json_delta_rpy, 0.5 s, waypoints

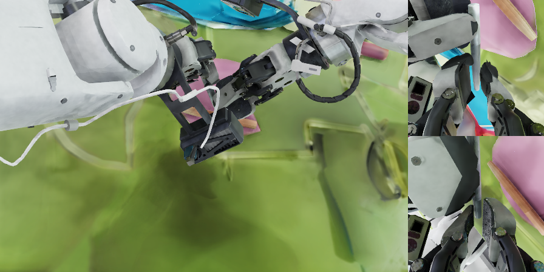R 395 21 69, -35 62 -70, 30 -63 -72, 10. L 437 54 72, 34 -60 -72, -31 65 -69, 8. Camera 137 222 699, 30 -26 -92, 3 -96 28

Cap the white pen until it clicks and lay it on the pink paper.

{"right": {"position": {"x": -0.2, "y": -0.5, "z": 0.2}, "rotation": {"roll": 0.0, "pitch": -0.1, "yaw": -0.1}, "grip": 0.29}, "left": {"position": {"x": 1.1, "y": 0.4, "z": -0.3}, "rotation": {"roll": 0.2, "pitch": -0.3, "yaw": 0.2}, "grip": 0.00}}
